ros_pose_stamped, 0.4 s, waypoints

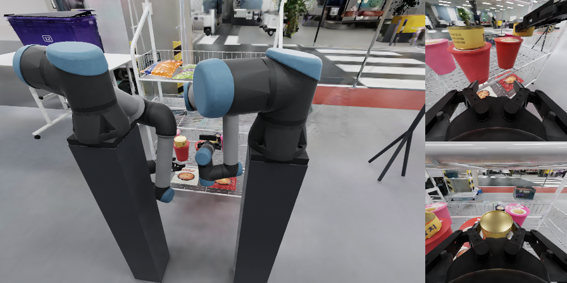R 528 6 -380, 93 0 -36, 0 -100 1, 71. L 444 193 -483, 75 -52 -41, -57 -82 0, 85. Camera -466 -144 323, 82 12 -57, 14 -99 0
right_pose: {position: {x: 0.5279, y: 0.0059, z: -0.3799}, orientation: {x: 0.826, y: 0.001, z: 0.564, w: 0.003}}
right_gripper: {position: 0.0712}
left_pose: {position: {x: 0.4441, y: 0.1934, z: -0.4828}, orientation: {x: 0.802, y: -0.252, z: 0.518, w: 0.161}}
left_gripper: {position: 0.0849}

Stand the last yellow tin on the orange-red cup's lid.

right_pose: {position: {x: 0.5339, y: 0.0282, z: -0.3750}, orientation: {x: 0.823, y: 0.000, z: 0.567, w: 0.001}}
right_gripper: {position: 0.0311}
left_pose: {position: {x: 0.4441, y: 0.1934, z: -0.4828}, orientation: {x: 0.801, y: -0.252, z: 0.519, w: 0.160}}
left_gripper: {position: 0.0850}
